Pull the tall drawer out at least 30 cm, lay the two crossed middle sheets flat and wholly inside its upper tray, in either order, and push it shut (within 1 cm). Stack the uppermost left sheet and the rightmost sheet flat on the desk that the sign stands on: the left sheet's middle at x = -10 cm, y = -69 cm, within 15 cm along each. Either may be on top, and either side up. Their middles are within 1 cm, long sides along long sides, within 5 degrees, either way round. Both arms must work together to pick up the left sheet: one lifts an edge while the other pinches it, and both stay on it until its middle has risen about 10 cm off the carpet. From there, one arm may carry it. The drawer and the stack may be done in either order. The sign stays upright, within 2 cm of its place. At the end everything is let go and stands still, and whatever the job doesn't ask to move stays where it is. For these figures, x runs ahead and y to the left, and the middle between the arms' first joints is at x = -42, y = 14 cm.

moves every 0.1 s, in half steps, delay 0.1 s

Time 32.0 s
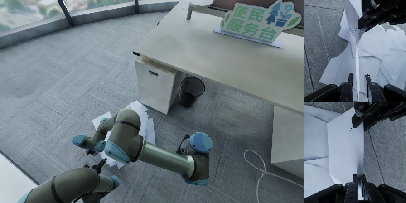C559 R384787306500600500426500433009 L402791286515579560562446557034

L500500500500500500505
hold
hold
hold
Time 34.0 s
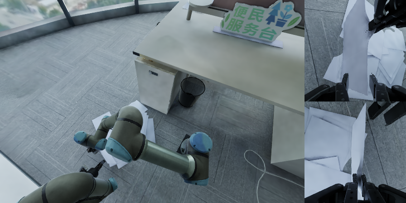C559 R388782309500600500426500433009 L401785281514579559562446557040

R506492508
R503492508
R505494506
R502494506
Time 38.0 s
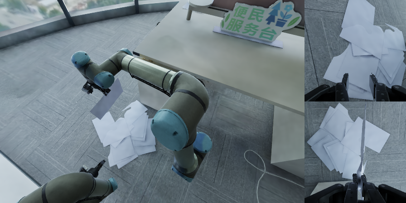C559 R432666374501599513423492563009 L401785281514579560562446557040

R692298514510588507492
R694312492510586507492
R693330471512582509492
R687348453509580508492
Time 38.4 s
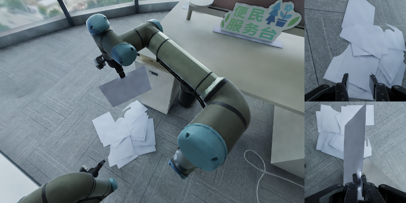C559 R467631374505598518467485593009 L401785281514579560562446557040

R678366437510576510492
R664384425509572508492
R646404418510564507492
R631422417509558506492
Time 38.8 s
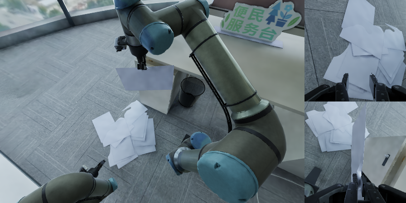C559 R497610361509597521512478597009 L401785281514579560562446557040

R612436419509552506492
R592450426506544505492
R572462436506536505492
R552476453505526504492
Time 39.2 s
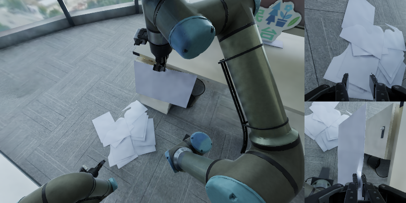C559 R515600348512597522540475588009 L401785281514579560562446557040

R531486472504516502492
R513496488500506500492
R504500495
R502500499
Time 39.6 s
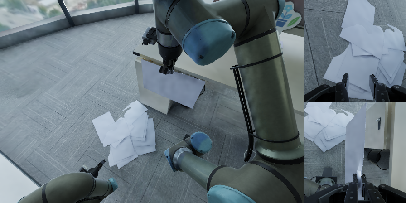C559 R519598344513597523546474585009 L401785281514579560562446557040

hold
hold
hold
hold
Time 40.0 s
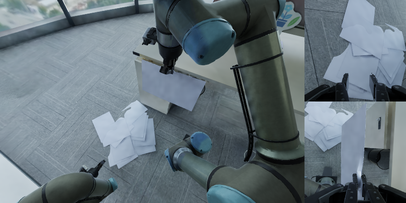C559 R519598344513597523546474585009 L401785281514579560562446557040

hold
hold
hold
hold
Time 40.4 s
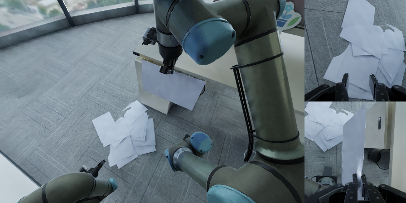C559 R519598344513597523546474585009 L401785281514579560562446557040

hold
hold
hold
R497500512
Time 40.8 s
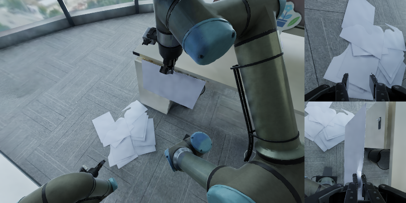C559 R519598344513597523546474585009 L401785281514579560562446557040

R493502550497500500492
R490506607492500499492
R497514670487500500492
R515528721486500501492
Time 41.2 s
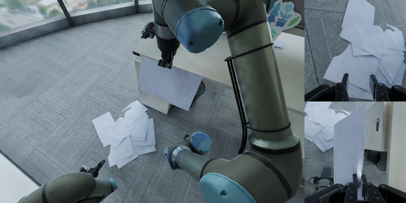C559 R518599360513597519545477586009 L401785281514579560562446557040

R545546761484502502492
R586568785484502505492
R570550690490500503492
R598564689491500504492
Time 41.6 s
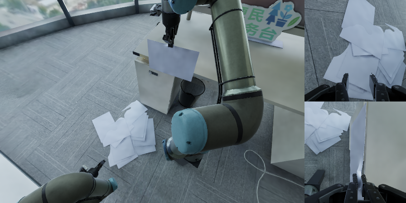C559 R529609406511599509547487588009 L401785281514579560562446557040

R636584703490500507492
R626578683490502507492
R645590661492500509492
R668600652493500508492
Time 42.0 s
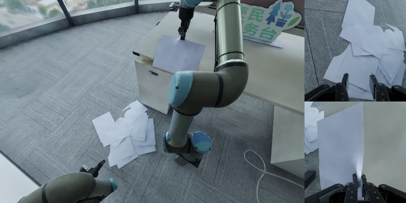C559 R548621433507600504547493588009 L401785281514579560562446557040

R656592636495500506492
R647588603495500506492
R645586584496500508492
R677602593496502508492
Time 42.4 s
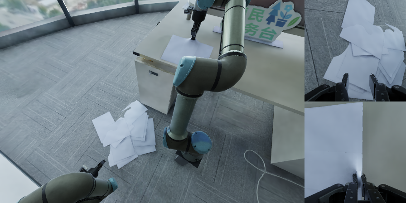C559 R579639458502600500547499588009 L401785281514579560562446557040

R611568552
R551530522
R512508506
hold
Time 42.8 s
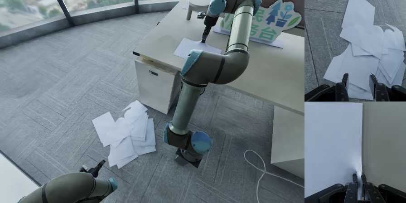C559 R593647464501600500548500588009 L401785281514579560562446557040

hold
hold
R500500500500500500532
R500500500500500500532
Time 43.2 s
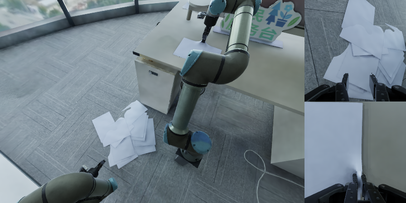C559 R593647464501600500548500588009 L401785281514579560562446557040

R500500500500500500532
R500500500500500500518
R500500500500500500505
hold
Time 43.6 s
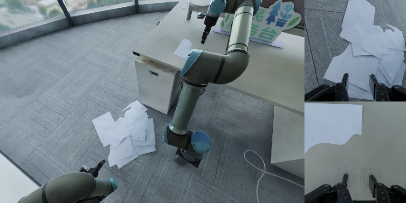C559 R593647464501600500548500588040 L401785281514579560562446557040

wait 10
R487500500500494500500
R452496499500482493500
R398490494501464484500
R345478483504448475500
